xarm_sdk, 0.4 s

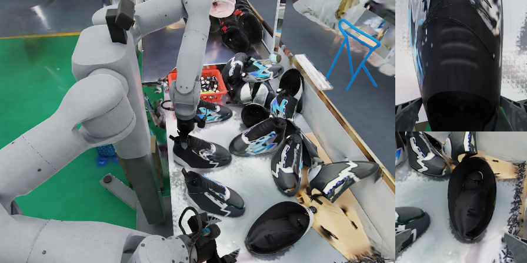R 253 -407 204, 77 29 -58, 35 -94 0, 82. L 187 12 112, -4 1 -100, -25 -97 0, 70. Camera 141 -603 850, 11 66 -74, 99 -16 0
right.set_servo_cartesian([253.5, -407.3, 204.4, 180.0, -54.8, 20.7])
right.set_gripper_position(842)
left.set_servo_cartesian([187.1, 12.3, 111.7, -179.7, 2.2, -14.4])
left.set_gripper_position(724)

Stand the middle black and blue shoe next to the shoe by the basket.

left.set_servo_cartesian([187.7, 20.1, 138.3, -179.9, 2.1, -14.6])
left.set_gripper_position(304)
